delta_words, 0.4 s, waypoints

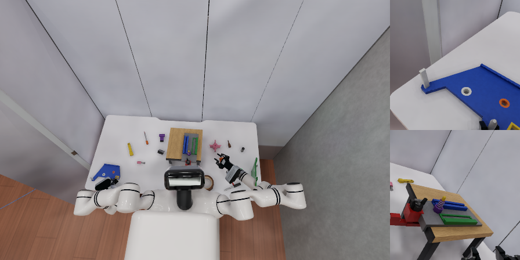R 148 1246 494, -63 35 69, 50 -50 71, 28. L -565 1439 402, -42 68 59, 80 -3 60, 8. Camera 1465, 0 88 48, 100 0 0

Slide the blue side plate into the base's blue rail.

R right 0 tipaway 0 close 1 L right 1 up 11 tipaway 0 close 8
